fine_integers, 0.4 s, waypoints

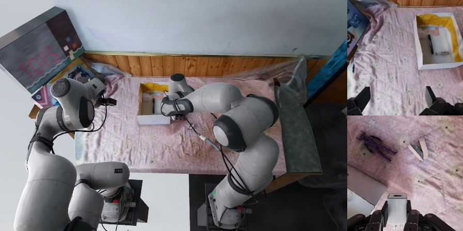R 454 -2 158, 0 0 -100, -82 -58 0, 31. L 351 356 398, 47 -3 -88, 0 -100 4, 89. Camera -194 -16 1157, 55 2 -84, 5 -100 1
45361,-236,15836,-27887,14392,62,3055,35092,35615,39800,30129,181,7551,8914

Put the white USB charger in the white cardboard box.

59493,8077,16980,-24903,19257,65,0,35092,35616,39799,30128,182,7550,8920
